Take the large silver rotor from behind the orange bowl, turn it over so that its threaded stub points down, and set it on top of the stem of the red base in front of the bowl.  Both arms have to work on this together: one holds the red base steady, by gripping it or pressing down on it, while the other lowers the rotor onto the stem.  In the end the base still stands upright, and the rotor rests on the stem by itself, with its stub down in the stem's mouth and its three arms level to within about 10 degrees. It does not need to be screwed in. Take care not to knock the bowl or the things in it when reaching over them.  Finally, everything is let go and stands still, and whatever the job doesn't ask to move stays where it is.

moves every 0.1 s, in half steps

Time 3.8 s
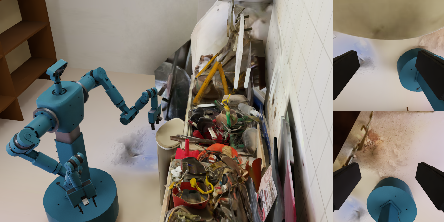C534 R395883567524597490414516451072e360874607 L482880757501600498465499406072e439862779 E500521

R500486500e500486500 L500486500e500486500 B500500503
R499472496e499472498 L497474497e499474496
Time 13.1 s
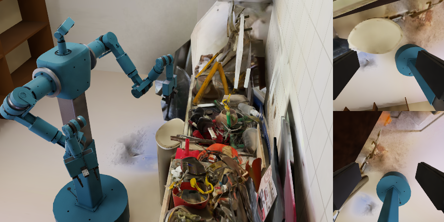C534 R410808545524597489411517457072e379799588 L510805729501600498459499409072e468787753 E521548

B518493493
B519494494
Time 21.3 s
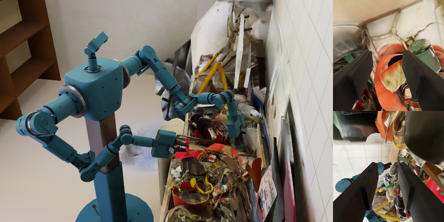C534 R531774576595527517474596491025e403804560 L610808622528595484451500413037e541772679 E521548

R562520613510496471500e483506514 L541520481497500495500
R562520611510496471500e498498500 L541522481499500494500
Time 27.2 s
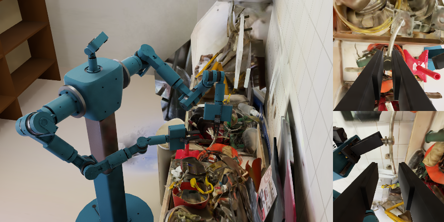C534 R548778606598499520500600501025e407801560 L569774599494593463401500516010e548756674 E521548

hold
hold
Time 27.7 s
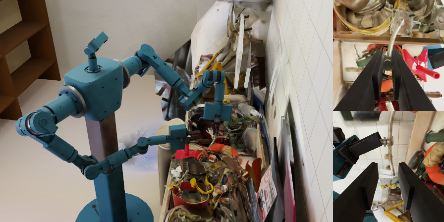C534 R549779606598500520500600501025e409800559 L568774600494593463401500516010e548756674 E521548

R537500508
R552500513e570452455
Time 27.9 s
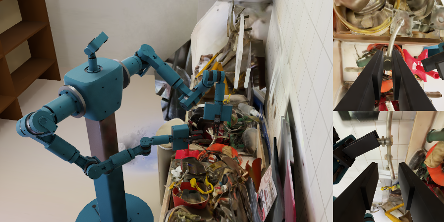C534 R554779607598499520500600502025e414797557 L568774599494593463401500517010e548756674 E521548

R558500511e578440454
R558498513
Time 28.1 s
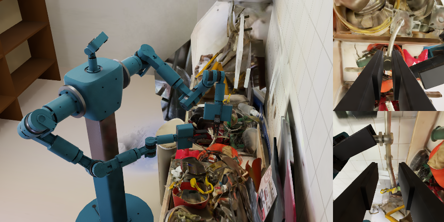C534 R560780609598500520500600502025e422791552 L568774599494593463401500517010e548756674 E521548

R541496509
R526498504
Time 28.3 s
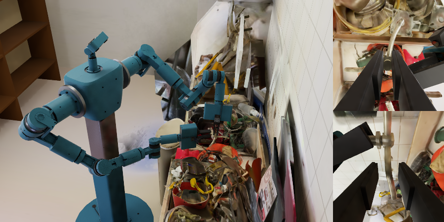C534 R564780609598499520500600501025e427786550 L568774600494593463401500517010e548756674 E521548

R513498503
R504496501
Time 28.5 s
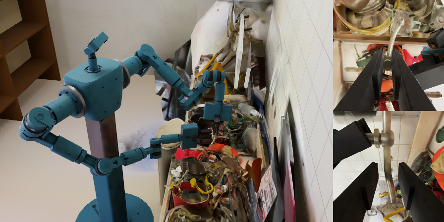C534 R565780610598499521501600500025e429784550 L568774600494593463401500517010e548756674 E521548

hold
hold
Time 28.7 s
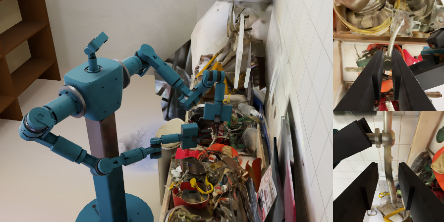C534 R565780610598499521501600500025e429784550 L568774600494593463401500517010e548756674 E521548

hold
R500500500500500500474
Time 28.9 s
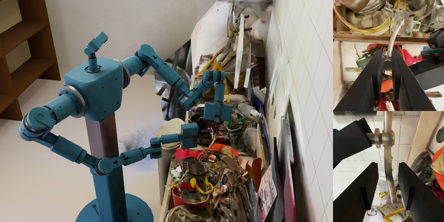C534 R565780610598499521501600500019e429784550 L568774600494593463401500517010e548756674 E521548

R500500500500500500474
R500500500500500500487
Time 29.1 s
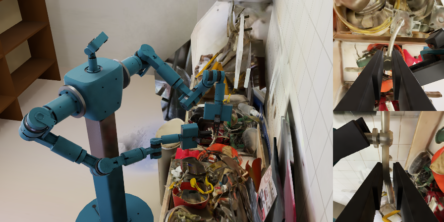C534 R565780610598500521501600499012e429784550 L568774599494593463401500516010e548756674 E521548

R500498500502500500488
R500500500502500500488
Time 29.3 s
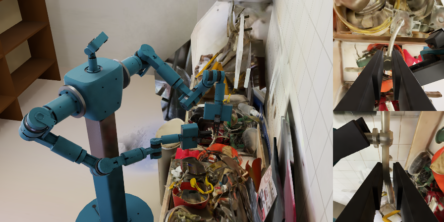C534 R565780610598499521501600499012e429784550 L568774600494593463401500516010e548756674 E521548

R500500500500500502488
hold
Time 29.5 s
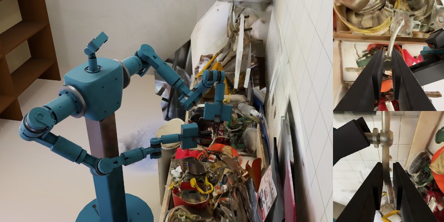C534 R565780610598500521500600498011e429784550 L568774600494593463401500516010e548756674 E521548

hold
hold
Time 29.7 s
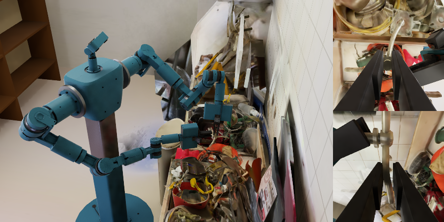C534 R565780610598500521500600499011e429784550 L568774600494593463401500516010e548756674 E521548

hold
L500500500500500500540
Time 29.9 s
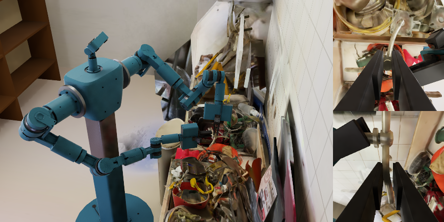C534 R565780610598500521500600500011e429784550 L568774600494593463401500517014e548756674 E521548

L500500500500500498540
R500500498498500498490 L500500500500498500532
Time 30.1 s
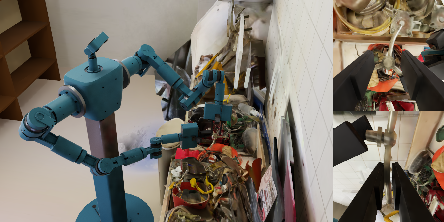C534 R565780610598500521500600500010e429784550 L569774600494593463401500517041e548756674 E521548

R500500500500500498490 L500500500500498500517
R500500500500500500490
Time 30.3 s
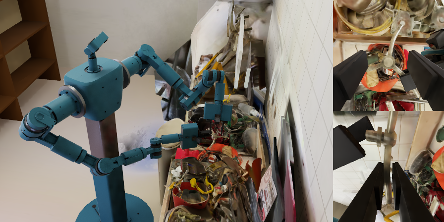C534 R565780610598499521501600501010e429784550 L569774600494593463401501516050e548756674 E521548

hold
hold
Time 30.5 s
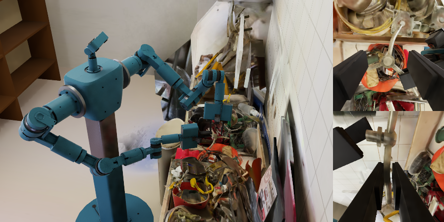C534 R565780610598500520500600500010e429784550 L569774600495593463401501516050e548756674 E521548

hold
L500492502
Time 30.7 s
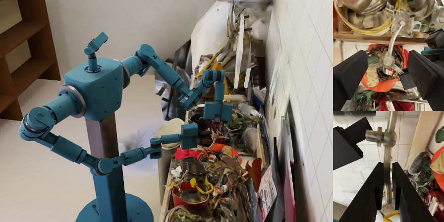C534 R565780610598500520500600500010e429784550 L569774600495593463401501516050e548756674 E521548

L501486506
L502470510
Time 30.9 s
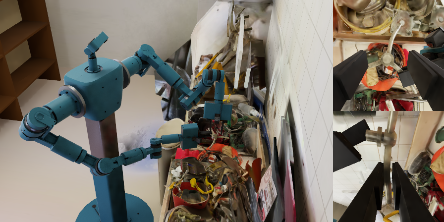C534 R565780610598500520500600500010e430783549 L569772601494593463401500516050e549755675 E521548

Re513484483 L504458516
Re516482478 L497462533496500501500
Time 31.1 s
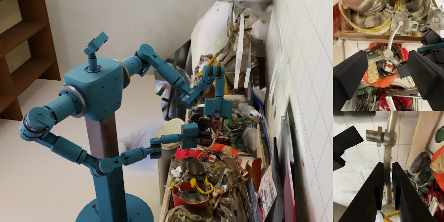C534 R565780610598500520500600500010e431782548 L569767603494593463401500516050e550753675 E521548

L493470549492500502500
R500496498509500502490 L488492556488500503500
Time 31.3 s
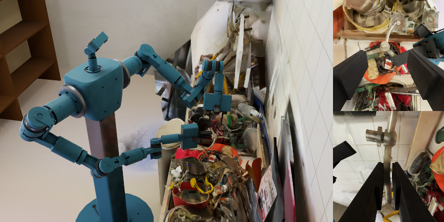C534 R565780610598500520500600501010e431781547 L568764608494591459401501516050e551754679 E521548

R498496498517500502490 L485508559484500502500
R495494495534500507490e499500488 L483518559482498504500
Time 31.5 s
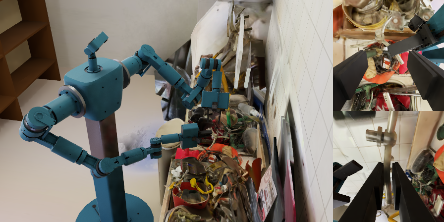C534 R564779609598499520498599511010e431782547 L566765615493588453401501516050e550761685 E521548

R492492492550500511490e497502486 L483520559482498504500
R488486491560500513490 L482528555480500502500e467572546
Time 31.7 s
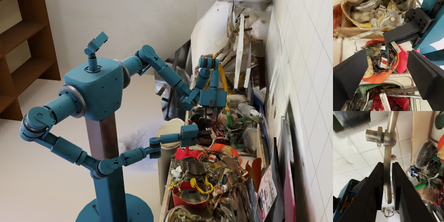C534 R564778608598499520494595531009e430783546 L564767621492584447401501516050e547768690 E521548

R486486491571500515490 L481534552477500505500e457580547
R479486490573500514490 L479544542475498506500
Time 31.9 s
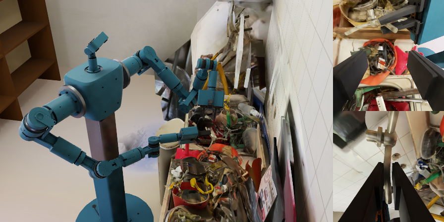C534 R562776607598499520489582557009e428785546 L561771626491579439401501516050e542777695 E521548

R475482491575500516490e477524497 L480554537473498506500
R469480491580500517490e474524496 L480558529469500507500
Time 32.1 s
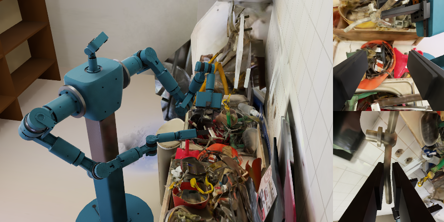C534 R559774606598499521484560578009e425789547 L560777630489571431401501516050e534787699 E521548

R463480492580500517490 L481564525469498507500
R460486495582500518490 L477562517469498507500e382568414
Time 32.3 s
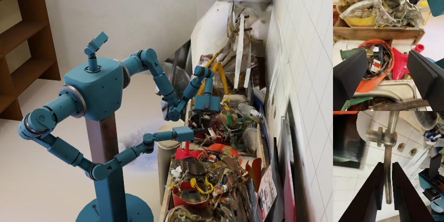C534 R555772605598500521481532593009e421792548 L558784633488562423401501516050e522796694 E521548

R457490499582500517490 L475556508465498508500e399558471
R454498506582500516491e450536534 L476558510467498507500
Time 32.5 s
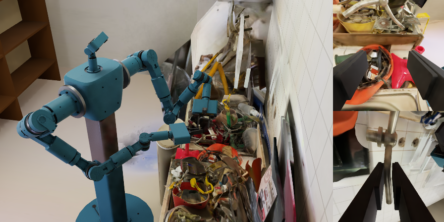C534 R550771605598499520480499598009e415797552 L555789633487551415401502516050e512802691 E521548

R453506511584498518491e447534539 L472562511469498509500
R452514515582498516490 L465554508475500508500
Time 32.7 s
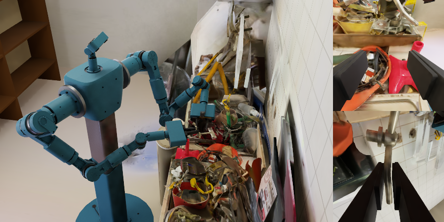C534 R545772606598499521480467592009e408801557 L552795634486541410401501516050e503807693 E521548

R450520515582500516491 L462546503479500505500
R450526522582500518491e437524547 L461536499482500504500
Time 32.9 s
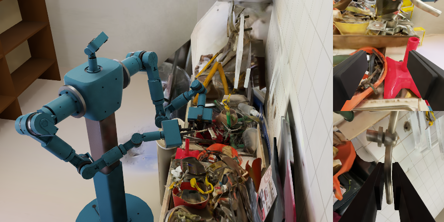C534 R539774608598499521483438576009e401804564 L548800634485533407401501516050e495809693 E521548

R453526521582500516491e445520531 L458530497485500505500
R465532518573498514491 L458524495486500503500e440512489
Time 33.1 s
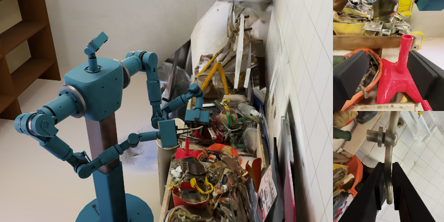C534 R535777611598497521487417554009e396806568 L544802634485528405401501516050e489811693 E521548

R477542516565498514491 L457524493486500503500
R490542510552500513491e479506507 L463518492488500503500
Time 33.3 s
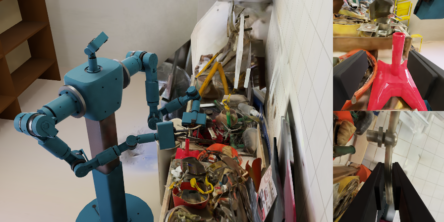C534 R533781612598497521491406532009e392807570 L540805633485523404401501516050e483812692 E521548

R499542506541500509491e493504495 L468516495490500502500
R501530506528500506491 L477512497492500502500
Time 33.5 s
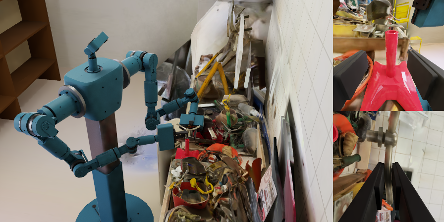C534 R533785613598497520493402518009e391807571 L537806632484519403401501516050e479813691 E521548

R500520502513500503491 L485508497
R500508500506500501490 L494504499e489504515
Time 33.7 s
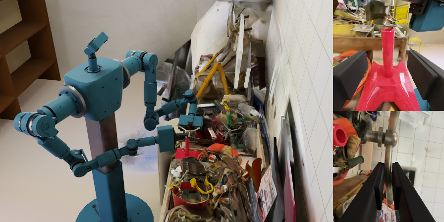C534 R533787613598497520494401514009e390807571 L535807632484518403401501516050e477813691 E521548

Le494504518
hold
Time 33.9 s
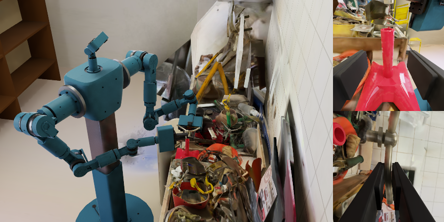C534 R533786613598497520494401514009e390807571 L535807632484518403401501516050e477813693 E521548

hold
hold
R500502500 L498500492
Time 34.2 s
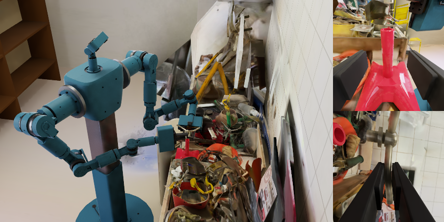C534 R533786613598497520494401514009e390807571 L535807632484518403401501516050e477813693 E521548

R500504500 L499502486
R502512498 L496504472
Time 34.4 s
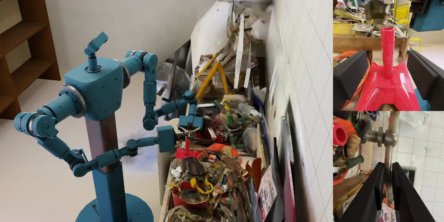C534 R533787613598497520494401514009e390808571 L535808630484518403401500516050e476813691 E521548

R502518498 L493506461
R501518496 L492506457e485502497
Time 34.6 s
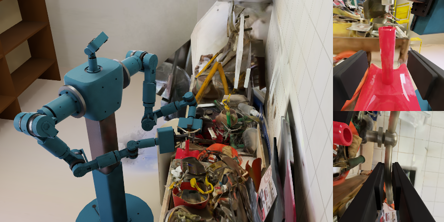C534 R533789613598497520494401514009e390808571 L534808625485518403401501516050e475813690 E521548

R501518496 L492506455e484504504
R502514498 L493506469
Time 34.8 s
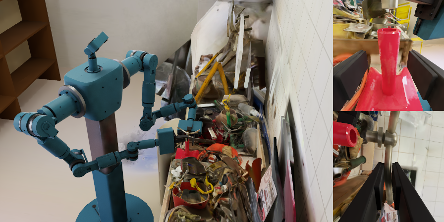C534 R533791613598497520494401513009e390808571 L534809621485518403401501516050e474813690 E521548

R502510498 L496502480
R500504498 L498500490
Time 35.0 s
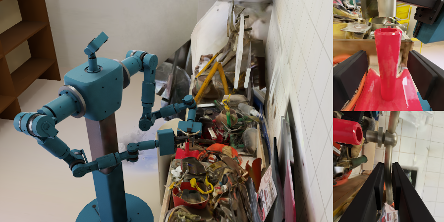C534 R533792612598497520494401514009e389808571 L533809619484518403401500516050e473813689 E521548

Re502500491 Le497504515
Re506500488 Le498504517
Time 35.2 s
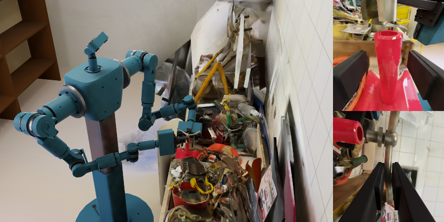C534 R533792612598497520494401514009e389808572 L533809619484518403401501516050e473813690 E521548

Re506500488
Re506500488
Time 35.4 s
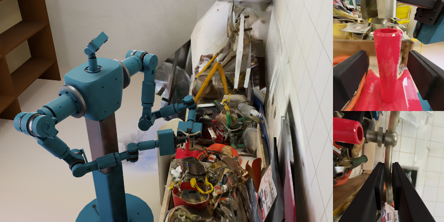C534 R533792612598497520494401514009e389808572 L533809619484518403401501516050e473814690 E521548

Re506500488
L500500500500500500465
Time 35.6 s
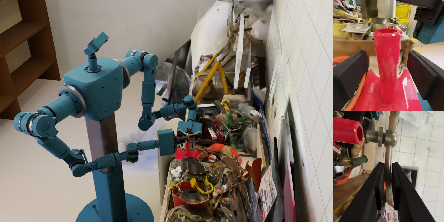C534 R533792612598497520494401514009e389808572 L533809619484518403401501516044e473814690 E521548

L500500500500500500465
L500500500500500500477
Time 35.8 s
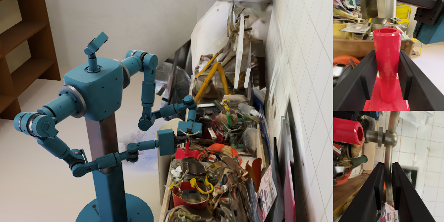C534 R533792612598497520494401514009e389808572 L533809619484518403401500516022e473814690 E521548

L500500500500500500493
L500500500500500500495
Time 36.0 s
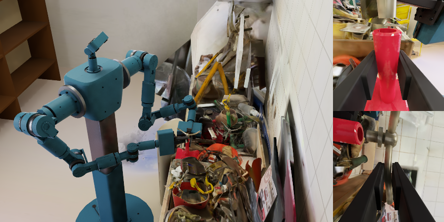C534 R533792612598497520494401514009e389808572 L533809619484518403401500516022e473814690 E521548

L500500500500500500495
L500498500500500500495
L500498500500500500505
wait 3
R500502500
R500504502
R502506502
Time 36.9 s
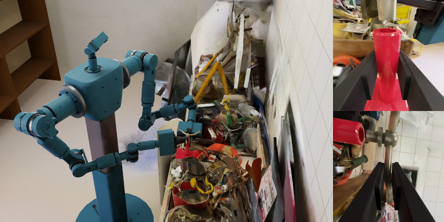C534 R533793612598497520494401514009e389808572 L533809619484518403401500516022e473814690 E521548

R502508500
R500508500
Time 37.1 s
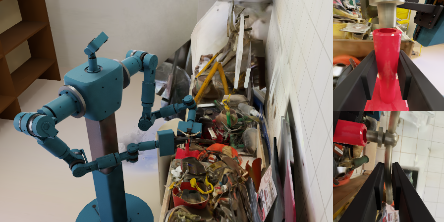C534 R533794612598498520495401514009e389808572 L533809619484518403401500516022e473814690 E521548

R500510500
R500512500 L500504500
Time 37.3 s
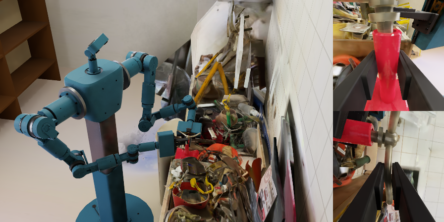C534 R533795612598498520495401514009e389810572 L533809619484518403401500516022e473816690 E521548

R500506500
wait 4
R500502500
R500504500
R500508500
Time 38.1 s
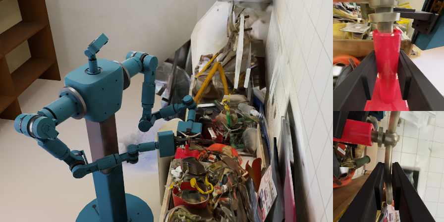C534 R533795612598498520495401514009e389810572 L533809619484518403401500516022e473816690 E521548

R498510500
R500508500
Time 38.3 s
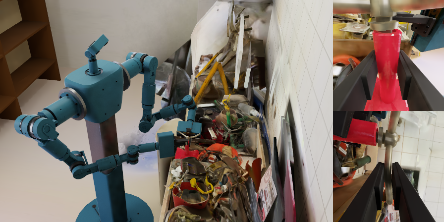C534 R533797612598498520495401514009e389812572 L533809619484518403401500516022e474817690 E521548

R500510500e498492500 Le494492501
Re496482501 Le493484504
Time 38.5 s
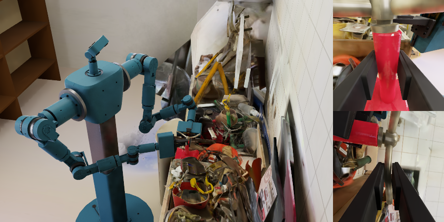C534 R533797612598497520494401514009e389813572 L533809619484518403401500516022e474818690 E521548

Re496480501 Le493482504
Re496480501 Le491480504
Re496480501 Le491480504
R500500500498500502517
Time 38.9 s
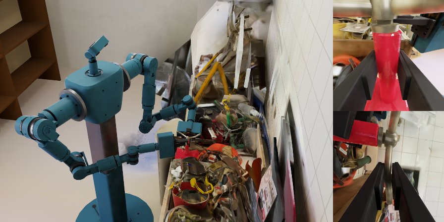C534 R533797612598498520495401514011e389813572 L533809619484518403401500516022e474818690 E521548

R500502500500500502517
R498500502502500500512
